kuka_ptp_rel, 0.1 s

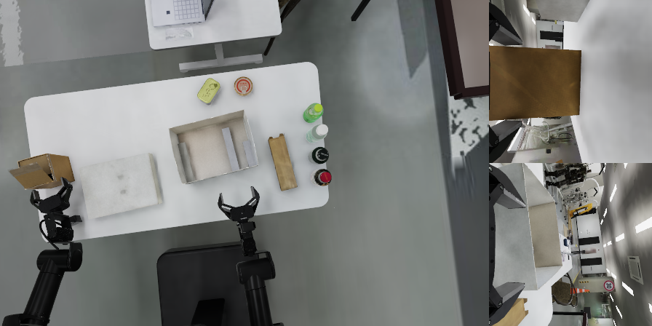R joints 23 -5 2 -105 -10 -5 4, 462 -214 162, 99 10 -6, 10 -99 -11, 107. L joints -11 48 -39 -69 -119 19 -23, 558 482 95, 92 30 -26, -31 95 0, 107. Camera 470 -233 1366, 6 -2 -100, -11 -99 1

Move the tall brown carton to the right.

L: PTP_REL {A1 0.01, A2 0.20, A3 0.08, A4 0.41, A5 0.17, A6 0.11, A7 1.12}
